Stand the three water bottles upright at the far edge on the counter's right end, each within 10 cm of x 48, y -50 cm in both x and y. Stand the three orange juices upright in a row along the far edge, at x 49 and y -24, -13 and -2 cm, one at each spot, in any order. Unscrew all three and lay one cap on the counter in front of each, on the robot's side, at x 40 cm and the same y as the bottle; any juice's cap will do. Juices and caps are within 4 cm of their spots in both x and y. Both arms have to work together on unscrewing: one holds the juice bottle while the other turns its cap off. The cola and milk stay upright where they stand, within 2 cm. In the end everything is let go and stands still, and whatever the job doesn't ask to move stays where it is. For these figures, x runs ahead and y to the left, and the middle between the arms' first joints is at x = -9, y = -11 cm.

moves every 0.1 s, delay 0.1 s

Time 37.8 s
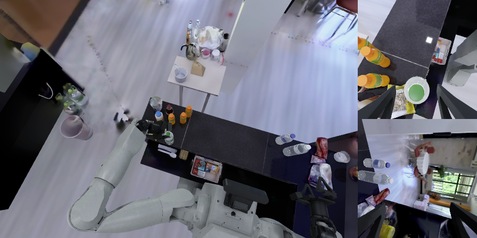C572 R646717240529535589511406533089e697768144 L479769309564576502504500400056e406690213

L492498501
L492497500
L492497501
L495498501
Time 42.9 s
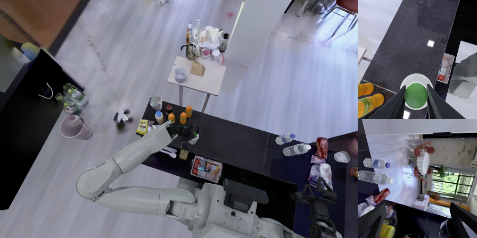C572 R646717240529535589511406533089e697768144 L524773307564577504503503400028e402707242

L519508496
L515506498500501500490
L519503499
L518506497
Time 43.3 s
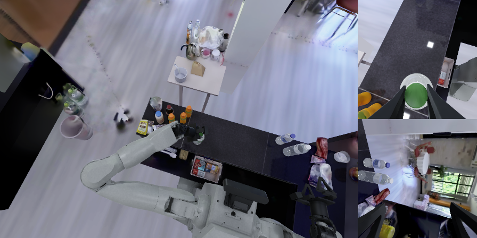C572 R646717240529535589511406533089e697768144 L531773306565576504502504400028e403713250

L526506496
L525509496
L525508496e517488525
L528508496e521481527
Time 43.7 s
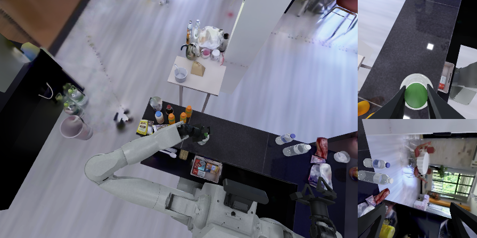C572 R646717240529535589511406533089e697768144 L538773305566575503502503400028e406713258

L525508496499501500490e520481524
L529507496e525476526
L522508497
L525507498
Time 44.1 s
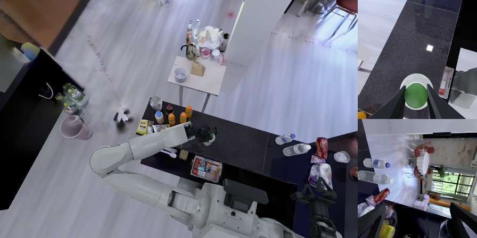C572 R646717240529535589511406533089e697768144 L548773304566575502501502400028e414705266

L530506499500501501490
L536505498
L536507497
L535508497500501501490e536486528
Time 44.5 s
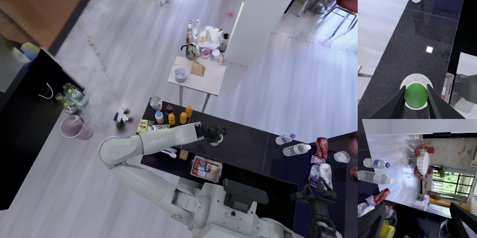C572 R646717240529535589511406533089e697768144 L561773303566575502501502400028e426696275

L535506498e536489527
L535505499
L535506500500501501490
L537505498
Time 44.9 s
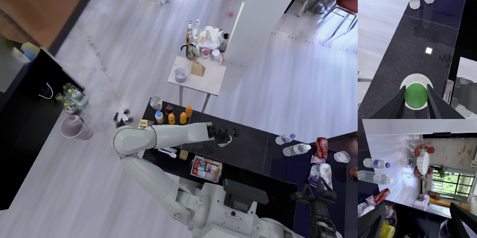C572 R646717240529535589511406533089e697768144 L575774302566575501500502400028e441690284

L537504498
L536504499501502500490
L536503499
L537503500
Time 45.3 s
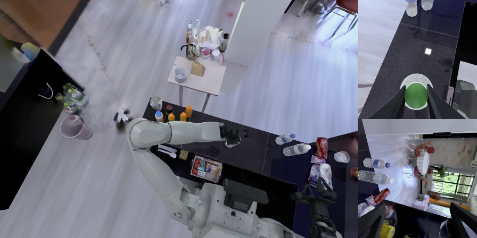C572 R646717240529535589511406533089e697768144 L590774301566575500498502400028e457685291

L538503500
L538503500
L537503500501502500490
L537502499
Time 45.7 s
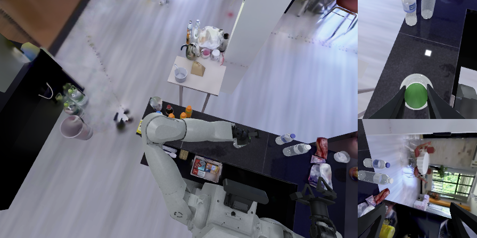C572 R646717240529535589511406533089e697768144 L605775300566575500497502400028e473683295

L537501500e543491503
L538501500e544490500
L538501499
L539499499501502500490
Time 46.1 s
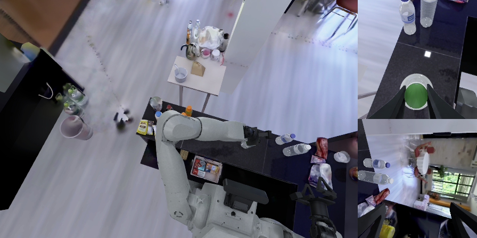C572 R646717240529535589511406533089e697768144 L619775299565576499497502400028e489681296

L538500500
L537502502e538500499
L536503500e539499497
L538501499502502499490
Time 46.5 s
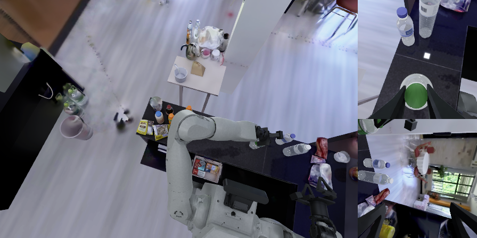C572 R646717240529535589511406533089e697768144 L634775299565576499496502400028e503681297

L539500498
L539500500
L537501501
L537501500
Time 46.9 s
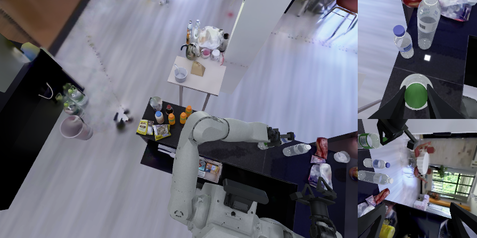C572 R646717240529535589511406533089e697768144 L649775298566575498494502400028e517682296

L536501500e533507496
L532502501e529507496
L520501501
L514504502
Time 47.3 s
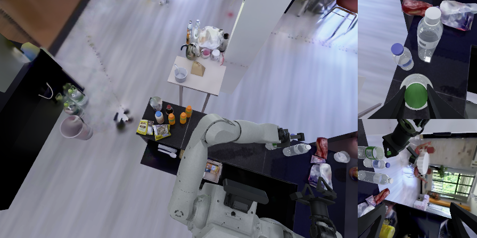C572 R646717240529535589511406533089e697768144 L661775296566575498494503400028e528685294

L513506504
L514506504
L509508503
L504508503
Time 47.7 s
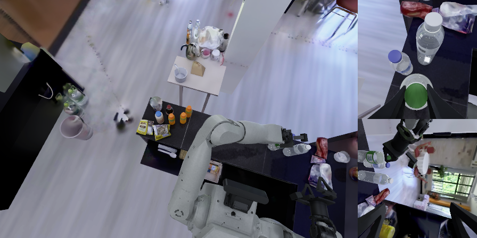C572 R646717240529535589511406533089e697768144 L665778296566575497494502400028e532687294

L502507505
L501506506
L501505506
L500506506
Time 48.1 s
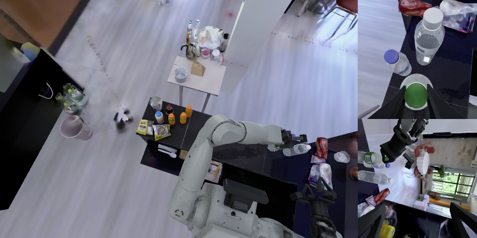C572 R646717240529535589511406533089e697768144 L666780296566575497494502400028e534689295

L500507506
L499506505501500500540
L498505505501500501540
L497504505501500501537
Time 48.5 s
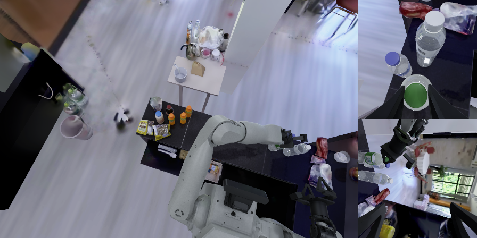C572 R646717240529535589511406533089e697768144 L667780296568574498494502400052e534689295

L496507504501500502517
L496508503
L495508503
L496505501
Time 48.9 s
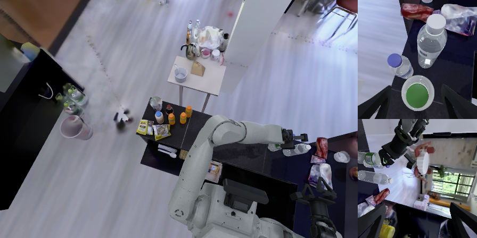C572 R646717240529535589511406533089e697768144 L667780297567574498494503400068e534689295

L498504501
L498503502
L498502502
hold
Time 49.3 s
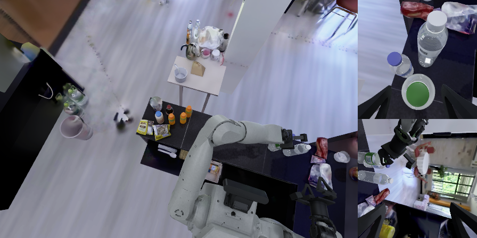C572 R646717240529535589511406533089e697768144 L667781297567574498494503400068e534689295

hold
hold
L500488500
L500476500
L490472505
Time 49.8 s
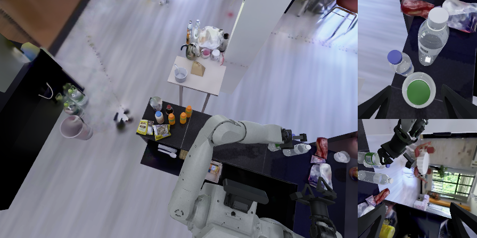C572 R646717240529535589511406533089e697768144 L666780297565576498494503400068e532688295

L481469509
L471480516
L466492518
L465499517501502501500
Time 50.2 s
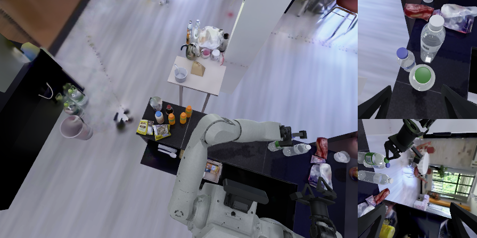C572 R646717240529535589511406533089e697768144 L657771302566575499494504400068e523683295

L466500515501504501500
L467500515502506502487
L467497516503506503487
L467497516503506503492e483482489
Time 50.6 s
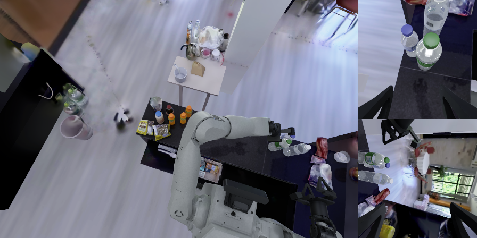C572 R646717240529535589511406533089e697768144 L643774307562578495486505401055e514681295

L467497515503507503500e485481487
L468497515504507504500
L471496512504508503500
L468498514503507503500
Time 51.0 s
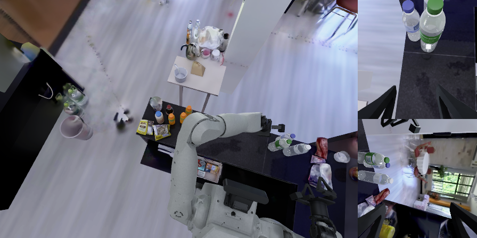C572 R646717240529535589511406533089e697768144 L630775312557582492475508403055e507676293

L466500516503506503500
L467499516503506503500
L468498514503507503500e484492493
L468498514503507503500
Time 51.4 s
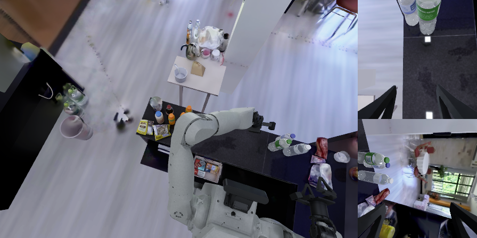C572 R646717240529535589511406533089e697768144 L616777319551585491466510407055e501674292

L468499514503507504500
L468498514503507503500
L468499515503507503500
L467499514503507503500
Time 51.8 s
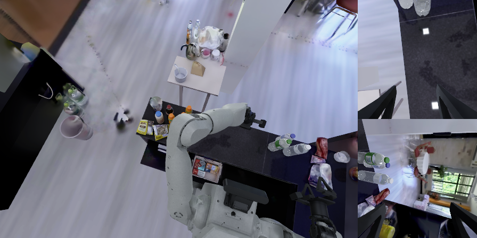C572 R646717240529535589511406533089e697768144 L603778324545589489456512411055e495673290

L468499514503507503500
L468499514503507504500e480501500
L468499514503507504500e479503501
L467500515502507503500
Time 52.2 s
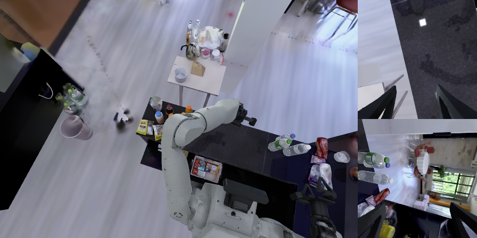C572 R646717240529535589511406533089e697768144 L590779330538592489446512417055e488672290

L466501515502507503500
L467500515503507503500
L469498515503507503500
L469498515503507503500
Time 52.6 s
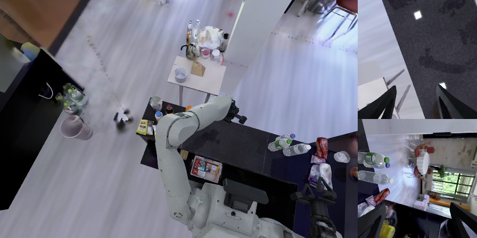C572 R646717240529535589511406533089e697768144 L576781335531594488437511423055e482673289

L468499515503507504500e479505500
L467500515503507504500e477507501
L467501516503506503500
L467501515503506503500
